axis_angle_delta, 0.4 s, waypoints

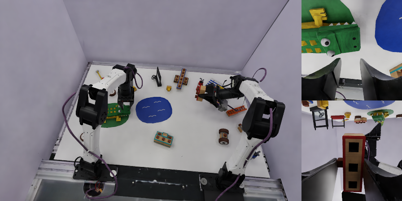R 422 -211 171, 15 79 -59, -97 23 6, 42. L 350 204 86, 0 4 -100, 11 -99 -4, 38. Camera -135 50 882, 56 2 -83, 7 -100 3

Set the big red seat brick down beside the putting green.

right position: 0.0 0.0 0.0; gripper: 0.0
left position: 8.4 14.9 0.5; rotation: 0.06 -0.73 0.69 15.2; gripper: 3.8
